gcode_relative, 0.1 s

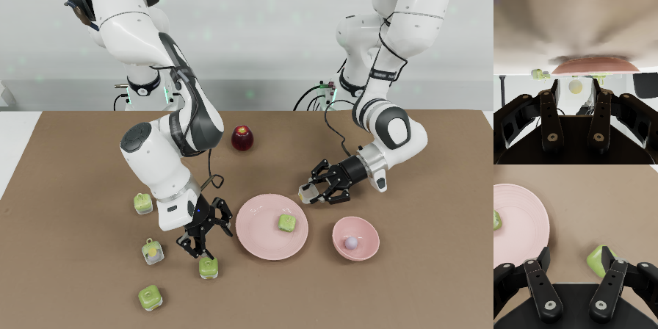R 710 -102 101, 26 43 -86, 77 -64 -9, 68. L 540 146 54, 32 -87 -38, 94 33 2, 45. Camera 1042 -65 880, -59 3 -81, 3 100 2

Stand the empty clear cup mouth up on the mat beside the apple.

T1 G91 G1 X5.4 Y-9.2 Z-0.1 A-0.4 B-0.2 C-1.0 S67.6
T2 G91 G1 X-5.2 Y-6.3 Z1.0 A0.0 B-0.1 C-1.5 S19.7
